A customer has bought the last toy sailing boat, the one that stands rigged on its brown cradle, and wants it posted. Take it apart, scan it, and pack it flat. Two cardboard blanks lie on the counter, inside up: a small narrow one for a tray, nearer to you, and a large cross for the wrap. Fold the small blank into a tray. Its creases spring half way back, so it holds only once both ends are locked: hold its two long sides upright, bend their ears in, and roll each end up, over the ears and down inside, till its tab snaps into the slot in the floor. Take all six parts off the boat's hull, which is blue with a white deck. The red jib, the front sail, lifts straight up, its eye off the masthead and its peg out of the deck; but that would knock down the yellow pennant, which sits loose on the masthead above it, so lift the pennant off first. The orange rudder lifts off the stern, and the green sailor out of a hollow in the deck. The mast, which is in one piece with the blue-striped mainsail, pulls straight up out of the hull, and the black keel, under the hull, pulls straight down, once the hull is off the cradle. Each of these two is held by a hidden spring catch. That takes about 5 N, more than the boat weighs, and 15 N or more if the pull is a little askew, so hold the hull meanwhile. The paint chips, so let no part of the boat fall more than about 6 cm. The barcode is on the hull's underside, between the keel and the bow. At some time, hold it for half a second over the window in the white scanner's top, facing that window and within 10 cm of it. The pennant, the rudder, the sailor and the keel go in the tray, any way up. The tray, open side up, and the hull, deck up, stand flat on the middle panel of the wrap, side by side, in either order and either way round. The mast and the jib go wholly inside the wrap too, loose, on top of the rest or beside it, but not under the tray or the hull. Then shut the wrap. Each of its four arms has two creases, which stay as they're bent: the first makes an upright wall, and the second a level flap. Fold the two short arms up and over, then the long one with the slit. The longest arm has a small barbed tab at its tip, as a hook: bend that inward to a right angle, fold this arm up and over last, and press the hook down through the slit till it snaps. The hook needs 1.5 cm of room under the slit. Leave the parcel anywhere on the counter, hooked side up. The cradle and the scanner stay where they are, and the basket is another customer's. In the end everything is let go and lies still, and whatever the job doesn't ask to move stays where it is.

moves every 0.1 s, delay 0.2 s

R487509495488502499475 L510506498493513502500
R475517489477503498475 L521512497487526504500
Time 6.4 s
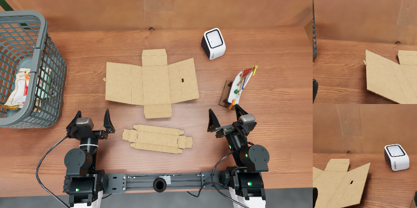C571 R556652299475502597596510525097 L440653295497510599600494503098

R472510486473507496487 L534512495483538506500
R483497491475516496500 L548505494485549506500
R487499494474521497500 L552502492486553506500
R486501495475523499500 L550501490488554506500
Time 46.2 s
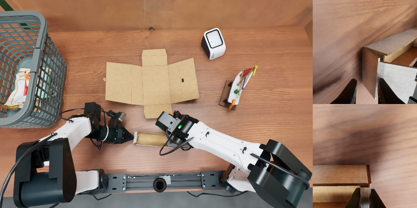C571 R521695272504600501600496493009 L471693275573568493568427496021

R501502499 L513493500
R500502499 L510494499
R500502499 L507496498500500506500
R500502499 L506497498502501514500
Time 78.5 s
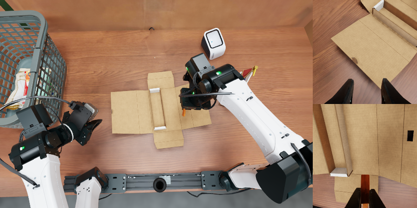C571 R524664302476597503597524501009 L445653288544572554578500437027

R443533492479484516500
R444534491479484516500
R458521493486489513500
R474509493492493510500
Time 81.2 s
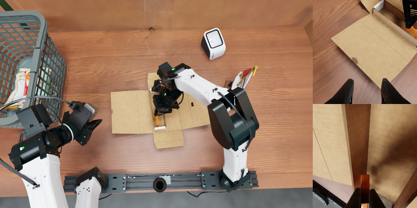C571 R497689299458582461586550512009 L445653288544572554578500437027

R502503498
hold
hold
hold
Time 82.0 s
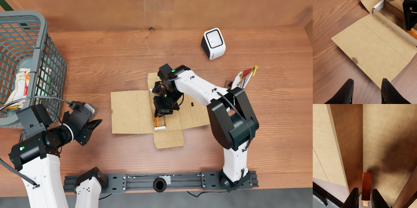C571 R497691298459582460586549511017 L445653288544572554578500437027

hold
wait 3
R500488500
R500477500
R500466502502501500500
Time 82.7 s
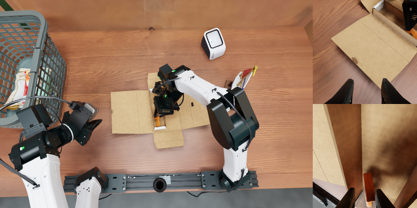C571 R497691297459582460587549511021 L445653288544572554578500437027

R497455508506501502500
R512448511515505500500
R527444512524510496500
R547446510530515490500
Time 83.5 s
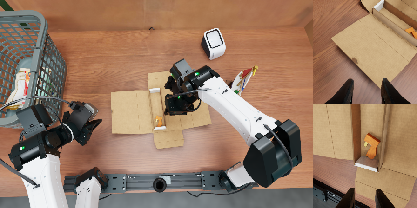C571 R510669295462592486591539511021 L445653288544572554578500437027

R578477512536526479500
R582488511536528479500
R583494510536528479500
R585498508535529478500
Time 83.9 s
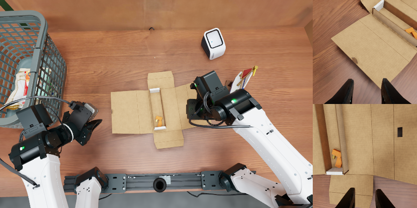C571 R530661296477594526597523502021 L445653288544572554578500437027

R586498507535529478500
R580498506532527479500
R575499503529525480500
R562504506525520482500
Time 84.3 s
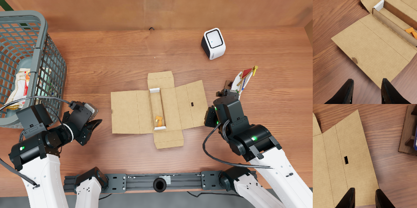C571 R553662299502578562598511483021 L445653288544572554578500437027

R553510507521516483500
R540518509517511484500
R531524510513508485500
R522518504506505488500
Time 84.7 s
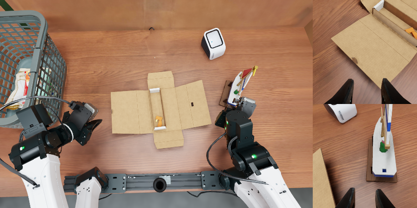C571 R568665303523554581594508468021 L445653288544572554578500437027

R517512498499504491500
R512501497500504494500
R509494500502504496500
R509495499502504497500
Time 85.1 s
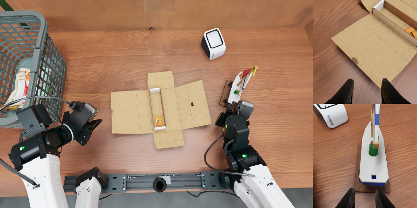C571 R573672306529546584594503466021 L445653288544572554578500437027

R509495499502504497500
R507496499502504498500
R505497499501503498500
R503498499
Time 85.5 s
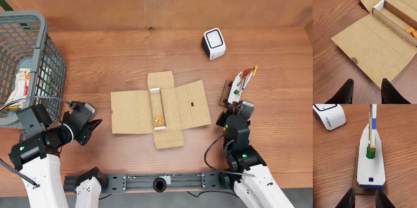C571 R574671306531545584594501465021 L445653288544572554578500437027

hold
hold
hold
hold
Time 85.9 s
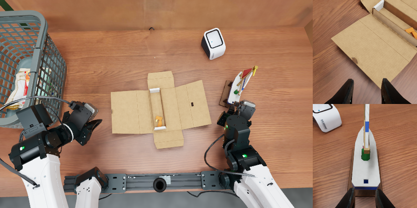C571 R575670305534544583593500462021 L445653288544572554578500437027

hold
R502501507500499501507
R505502513501498501507
R505505516
R502511516496495500500
R501511516496495500500
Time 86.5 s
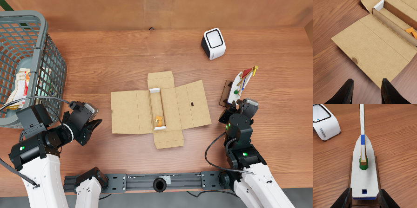C571 R577668308535540585592502460027 L445653288544572554578500437027

R501508517497495500500
R500504518499496500500
R500502520499496501500
R501500521500496501500
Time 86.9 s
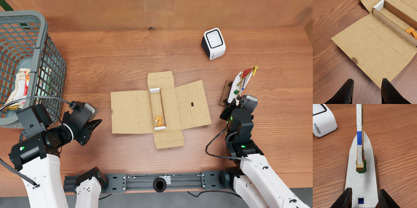C571 R580673312535543583592500461027 L445653288544572554578500437027

R501496524502496501500
R501494525502496501500
R501496525501497501500
R501495525502497501500
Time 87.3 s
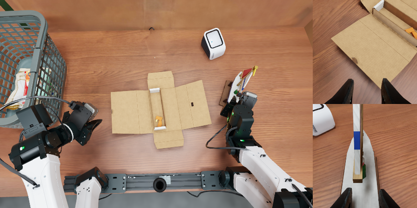C571 R582676316535544583592499462027 L445653288544572554578500437027

R501495525502497501500
R500495520502497501500
R498494515502497501500
R497492512502497501500
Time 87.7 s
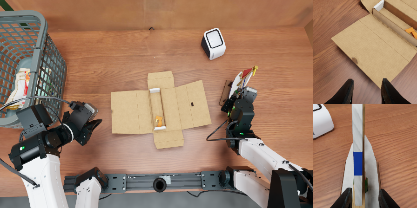C571 R583677321535544583592499462027 L445653288544572554578500437027

R497491511502497501500
R498491511502497501500
R498492510502498501500
R497495507
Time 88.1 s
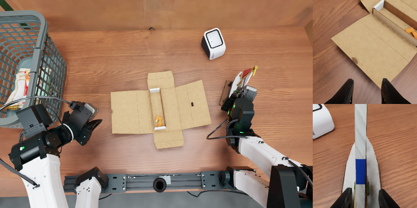C571 R583677322534545583593499462027 L445653288544572554578500437027

R498499504
R498500502
hold
hold
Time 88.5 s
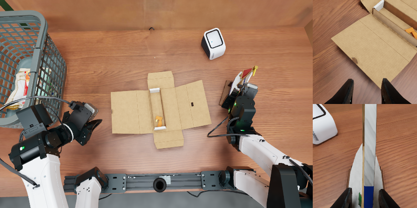C571 R583675324533543584593500464027 L445653288544572554578500437027

hold
hold
R501500500500500500484
R501500500500500500484
R500500500500500500491
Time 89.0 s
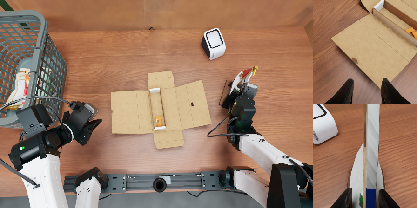C571 R583675325533543584593500464023 L445653288544572554578500437027

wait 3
R500500500500500500506
hold
R500498499501500500500
R500496499
R500494498502500500500
R500491498503500500500
R500492498503500500500
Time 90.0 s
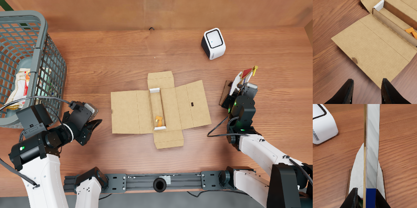C571 R583675325532543584593500464015 L445653288544572554578500437027

R500493498
R500496497
R500496497
R500496498
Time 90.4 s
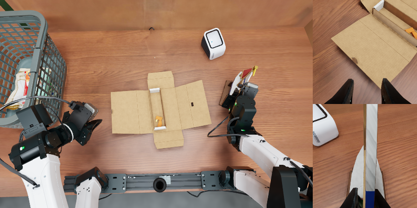C571 R583674325532542585593501464015 L445653288544572554578500437027

R500497498
R500499497
R500501497
R500502497
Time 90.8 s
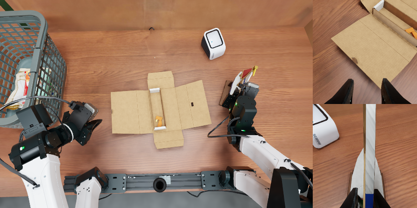C571 R583673325532541585593501464015 L445653288544572554578500437027

R500504497
R500504497
R500504498
R500502498
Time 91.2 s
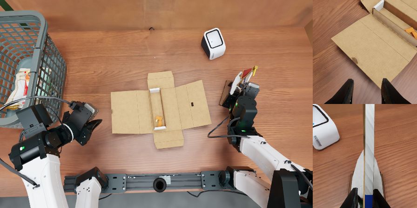C571 R583672325532541585593501464015 L445653288544572554578500437027

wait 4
R499501498
R498501495
R497501493
R498500493
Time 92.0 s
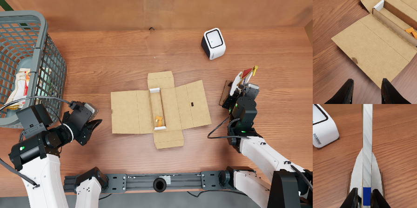C571 R583673324532541585593501464015 L445653288544572554578500437027

R497499493
R496500492
R495499490
R495500489
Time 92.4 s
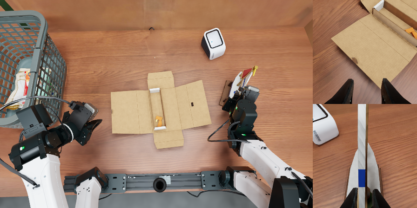C571 R582673321532542585593501464015 L445653288544572554578500437027

R495499488
R496499488
R497499488
R497499488
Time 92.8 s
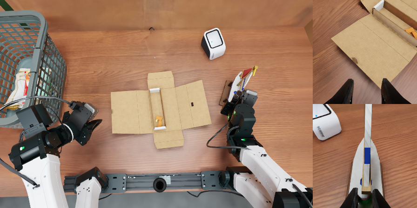C571 R580673317531542585594500466015 L445653288544572554578500437027

R496499487
R496499487
R496498487501503501500
R497498486501503501500
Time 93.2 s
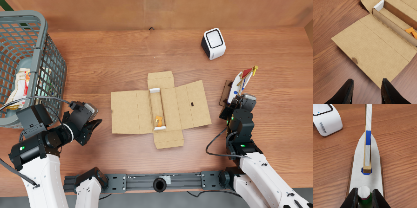C571 R578673313531542585594500466015 L445653288544572554578500437027

R499497491502503501500
R501497496502503501500
R500490496494503502500
R498481493487502504500
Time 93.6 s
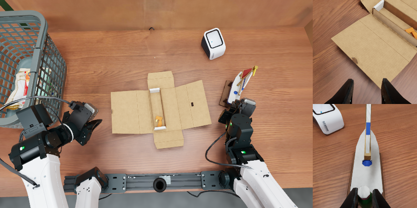C571 R577672309531541586594501466015 L445653288544572554578500437027

R492458501489501507500
R485443510493500509500
R466456510489497509500
R450469511485494509500
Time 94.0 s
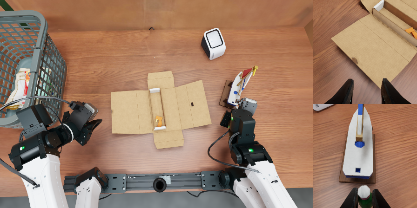C571 R577671303531560573593494465015 L445653288544572554578500437027

R437480511480493508500
R432482512479494508500
R426481513479494509500
R424482513478494510500
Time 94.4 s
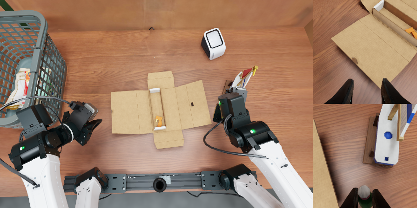C571 R562665302522580556597489477015 L445653288544572554578500437027

R423488511477494510500
R422493510476493509500
R426504507476493509500
R430513506477493509500
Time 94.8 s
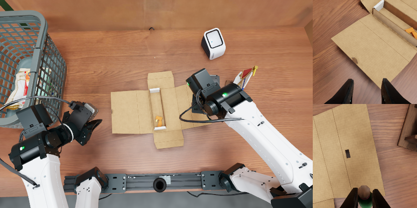C571 R542661304515593533599488489015 L445653288544572554578500437027

R437524503479493508500
R441529502480493507500
R446533500481493506500
R447534500481493505500
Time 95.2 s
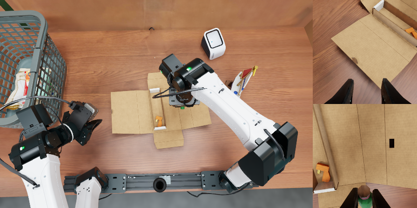C571 R520665305507600505600493500015 L445653288544572554578500437027

R448535499481492505500
R448535499482491505500
R462524499488493505500
R476513498493495504500
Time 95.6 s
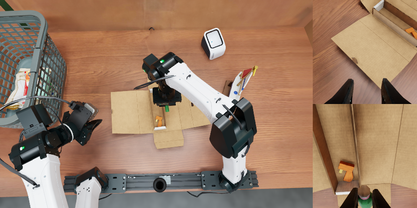C571 R506677306505599484600496507015 L445653288544572554578500437027

R487502499497497503500
R490501501500498502500
R492504501
R493504500
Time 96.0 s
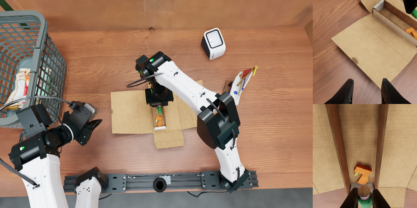C571 R500680305503597477599500511015 L445653288544572554578500437027

R493504501
R495504500
R498502500
hold
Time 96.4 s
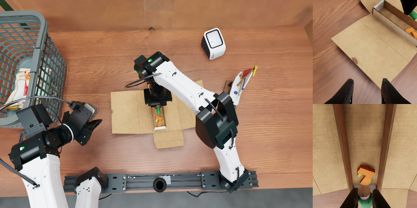C571 R498681305502597477599500512015 L445653288544572554578500437027

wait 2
R500506502
R500511503
R501516502
R503519501
R505520498
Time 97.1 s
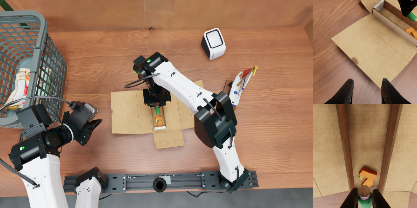C571 R497682306502597477599501513015 L445653288544572554578500437027

R507521496497500498500
R507522496497501498500
R507522496497501498500
R507517495497501498500
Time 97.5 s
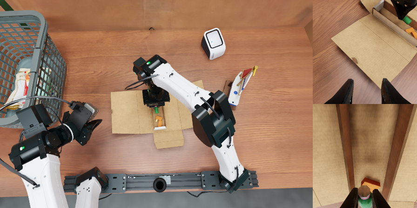C571 R497686307501598478599502513015 L445653288544572554578500437027

R508512495497501498500
R507508496
R507507497
R507507497
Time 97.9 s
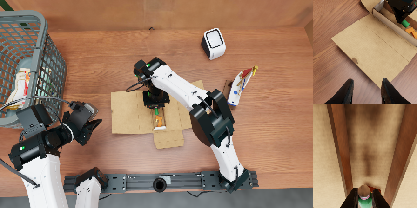C571 R497689306501597477599502513015 L445653288544572554578500437027

R507507497
R506505498
R504502499
R502501500
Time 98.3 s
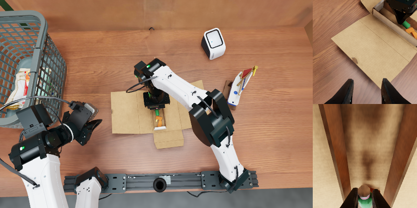C571 R497691306502597476599501513015 L445653288544572554578500437027

hold
hold
hold
R500500500500500500514
R500499501500500500509
